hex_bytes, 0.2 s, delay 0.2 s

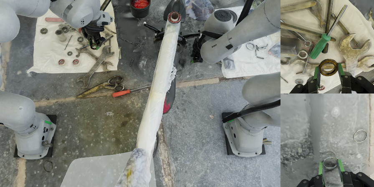R 268 1101 624, -15 99 0, -2 0 -100, 32. L -258 1091 701, -11 98 -14, 83 2 -56, 42. Camera 1147, -1 93 36, 100 1 0

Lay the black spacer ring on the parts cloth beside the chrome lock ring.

94B7AF77D800800800FF07C38606AF800800800F9F
